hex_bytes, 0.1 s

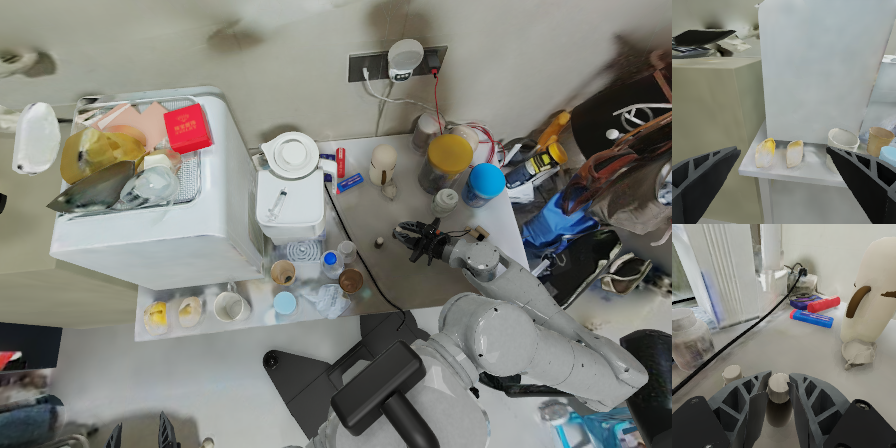R 189 960 343, -74 42 52, 58 0 82, 18. L -386 775 -133, -25 25 93, 97 1 25, 79. Camera 1033, 0 94 35, 100 0 0

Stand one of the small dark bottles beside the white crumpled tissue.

8238A081D6E67FE88AFFF800800800800800800000
